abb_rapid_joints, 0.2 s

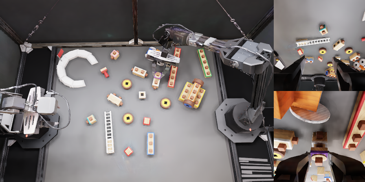R joints -45 29 0 26 76 53, 220 -105 52, -45 18 -87, -30 -95 -4, 31. L joints -2 -51 40 1 75 -4, -1 289 236, -1 -44 -90, 100 0 -1, 51. Camera -146 0 925, 31 0 -95, -3 -100 -1
T_ROB_R: MoveAbsJ [-45.2,28.9,-0.4,25.6,76.3,53.2], vmax, fine, tool0;
T_ROB_R: g_MoveTo 30.8;
T_ROB_L: MoveAbsJ [-2.4,-50.7,40.2,1.1,75.5,-3.9], vmax, fine, tool0;
T_ROB_L: g_MoveTo 50.9;

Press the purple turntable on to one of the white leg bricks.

T_ROB_R: MoveAbsJ [-45.7,29.9,-0.8,25.6,76.5,53.4], vmax, fine, tool0;
T_ROB_R: g_MoveTo 0.0;
T_ROB_L: g_MoveTo 51.3;
